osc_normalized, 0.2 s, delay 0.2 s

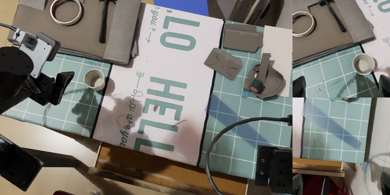R 311 -229 234, 33 7 -94, 44 -89 9, 89. L 243 263 170, 69 4 -72, 2 -100 -3, 83. Camera 163 -23 767, 20 12 -97, 52 -85 0

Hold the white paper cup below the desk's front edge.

[0.037, 0.025, -0.080, -0.027, 0.032, 0.110, -0.70, -0.007, -0.078, -0.116, 0.001, -0.107, 0.027, -0.57]
